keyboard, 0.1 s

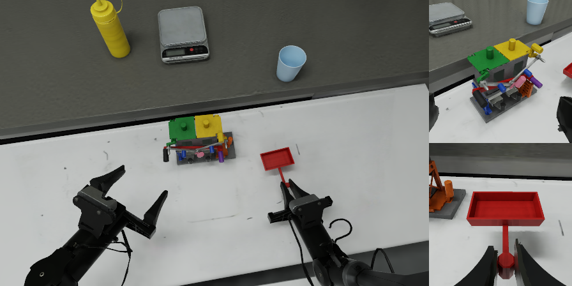R 190 714 175, -25 38 89, 96 1 26, 12. L -150 554 138, 46 37 81, 87 0 -50, 98. Camera 794, 0 92 38, 100 0 0

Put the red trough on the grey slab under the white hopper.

R> a8 f3 s3 x12
